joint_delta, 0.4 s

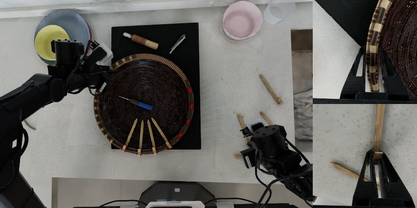R joints 24 97 -11 -25 -9 5, 188 -253 17, 17 5 -98, 30 -95 0, 7. L joints -13 119 -81 11 -11 34, 454 181 47, 31 -35 -88, -75 -66 0, 14. Camera 297 -26 706, 6 9 -99, -6 -99 -10

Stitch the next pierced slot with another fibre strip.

R534401441673486522493 L500500500500500500486
